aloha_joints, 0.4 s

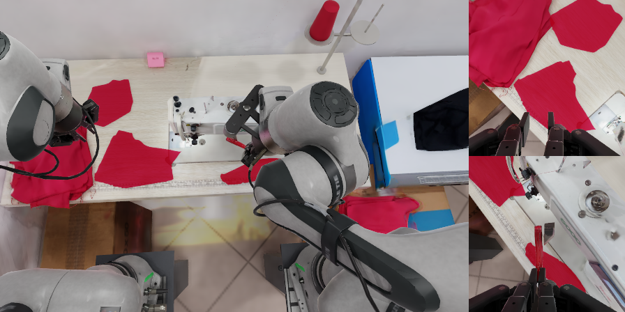R joints 32 -39 -2 -167 8 142 -27, 312 -75 260, 17 23 -96, 79 -62 0, 7. L joints -7 -32 13 -157 14 129 -49, 369 338 258, 7 8 -99, 71 -70 0, 26. Camera 79 2 926, 31 -5 -95, -6 -100 4
[-0.114, -0.558, 0.230, -2.740, 0.240, 2.253, -0.861, 0.29, 0.560, -0.687, -0.029, -2.910, 0.139, 2.478, -0.477, 0.08]

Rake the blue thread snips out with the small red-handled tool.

[-0.114, -0.558, 0.230, -2.740, 0.240, 2.253, -0.861, 0.30, 0.407, -0.865, -0.050, -2.939, 0.070, 2.292, -0.431, 0.00]
